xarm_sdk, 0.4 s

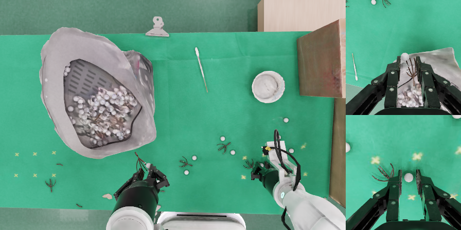R 381 -116 15, 0 0 -100, 9 -100 0, 22. L 424 224 252, 8 4 -100, -36 93 1, 24. Camera 625 126 889, -10 6 -99, 2 -100 -6
right.set_servo_cartesian([381.4, -115.6, 15.3, 179.9, -0.2, 5.2])
right.set_gripper_position(192)
left.set_servo_cartesian([423.9, 224.0, 251.8, 179.5, 5.4, -158.7])
left.set_gripper_position(206)

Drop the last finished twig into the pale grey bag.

right.set_servo_cartesian([386.4, -117.7, 33.6, 180.0, -0.4, 5.3])
right.set_gripper_position(197)
left.set_servo_cartesian([423.6, 223.6, 251.5, 179.6, 5.4, -158.8])
left.set_gripper_position(20)
